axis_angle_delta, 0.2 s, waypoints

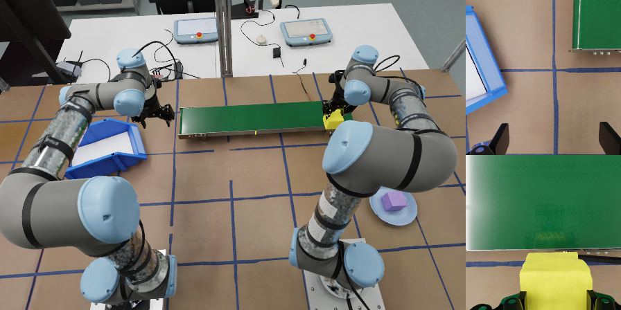R 587 -448 164, 0 1 -100, 0 -100 -1, 52. L 530 260 244, 0 0 -100, 1 -100 0, 87. Camera -124 -11 1096, 51 -1 -86, -5 -100 -2

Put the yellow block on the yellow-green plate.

right position: -2.6 -12.0 -0.2; rotation: -0.04 -0.99 0.16 0.2; gripper: 1.1
left position: 0.0 0.0 0.0
